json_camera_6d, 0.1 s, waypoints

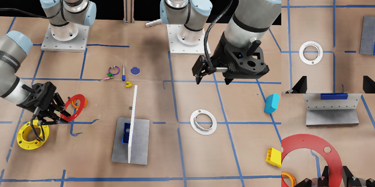R -290 96 701, 48 53 70, -15 84 -53, 24. L 220 -34 563, -6 55 83, -100 -1 -6, 88. Camera 814, 6 -49 -87
{"right": {"position": [-0.290, 0.096, 0.701], "rotation": [0.862, -0.152, -0.483, -0.149, 0.835, -0.529], "gripper": 0.024}, "left": {"position": [0.220, -0.034, 0.563], "rotation": [0.024, 0.836, -0.548, -0.998, -0.011, -0.060], "gripper": 0.088}}

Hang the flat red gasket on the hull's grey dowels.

{"right": {"position": [-0.209, 0.132, 0.663], "rotation": [0.693, -0.296, -0.657, -0.151, 0.832, -0.534], "gripper": 0.000}, "left": {"position": [0.220, -0.034, 0.563], "rotation": [0.024, 0.836, -0.548, -0.998, -0.011, -0.060], "gripper": 0.088}}
